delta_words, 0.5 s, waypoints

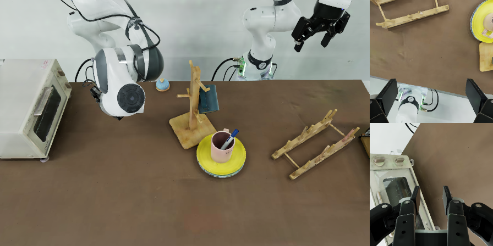R -288 704 597, -48 69 54, 60 71 -37, 34. L 379 490 639, 0 100 0, -96 0 -27, 87. Camera 892, 1 81 59, 100 -1 0

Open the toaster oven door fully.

R left 128 up 2 away 36 tipaway 4 ccw 25 tipleft 28 open 5 L close 1
